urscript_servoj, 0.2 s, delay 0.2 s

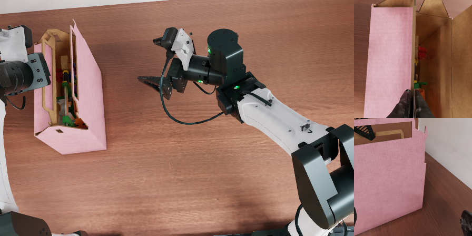R joints 23 104 65 24 -43 -9, 411 63 244, 36 91 -20, 93 -38 -2, 96. L joints 14 92 89 -56 16 2, 398 302 255, 54 -15 -83, 7 -97 22, 2. Camera 38 20 909, 33 -1 -94, -7 -100 -1
servoj([0.4061, 1.8097, 1.1302, 0.4206, -0.7483, -0.1610]) # right
rq_move(1) # right
servoj([0.2509, 1.6031, 1.5471, -0.9752, 0.2819, 0.0375]) # left
rq_move(249) # left

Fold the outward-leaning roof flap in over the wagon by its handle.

servoj([0.4004, 1.7867, 1.1056, 0.4338, -0.7364, -0.1513]) # right
rq_move(0) # right
servoj([0.2512, 1.6143, 1.4797, -0.9256, 0.2814, 0.0383]) # left
rq_move(255) # left
